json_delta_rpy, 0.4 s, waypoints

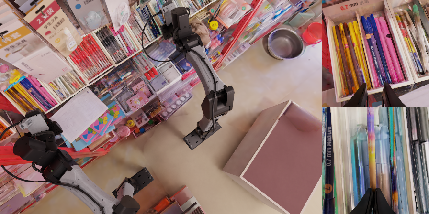R 510 -350 48, 84 -18 -51, -15 -98 10, 5. L 428 297 100, 93 -8 -36, -15 -97 -19, 18. Camera 62 7 802, 18 -13 -98, -59 -81 0

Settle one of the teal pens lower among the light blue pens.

{"right": {"position": {"x": 5.8, "y": -1.1, "z": -2.2}, "rotation": {"roll": -0.1, "pitch": -0.6, "yaw": -0.5}, "grip": 0.00}, "left": {"position": {"x": 0.1, "y": -0.1, "z": 0.1}}}
